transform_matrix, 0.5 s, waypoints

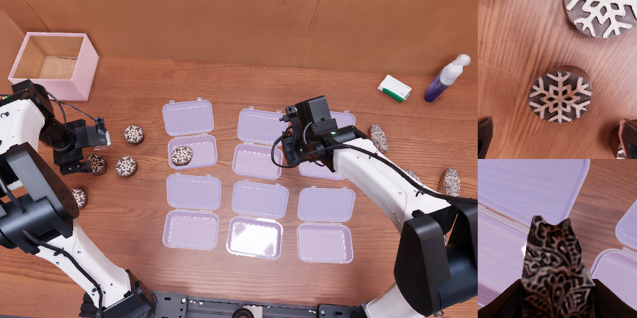R 402 -83 104, 41 17 -90, 38 -92 0, 43. L 348 466 80, 8 -5 -100, -94 -35 -6, 86. Camera 44 42 803, 41 2 -91, 8 -100 1
right matrix: 0.827 0.383 0.411 0.402 0.343 -0.924 0.171 -0.083 0.445 -0.001 -0.895 0.104; gripper: 0.043
left matrix: 0.342 -0.936 0.083 0.348 -0.937 -0.347 -0.047 0.466 0.073 -0.062 -0.995 0.080; gripper: 0.086

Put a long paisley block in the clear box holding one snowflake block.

right matrix: 0.714 0.578 0.395 0.409 0.502 -0.816 0.286 0.043 0.487 -0.006 -0.873 0.124; gripper: 0.000
left matrix: 0.348 -0.934 0.078 0.348 -0.935 -0.352 -0.051 0.466 0.075 -0.055 -0.996 0.073
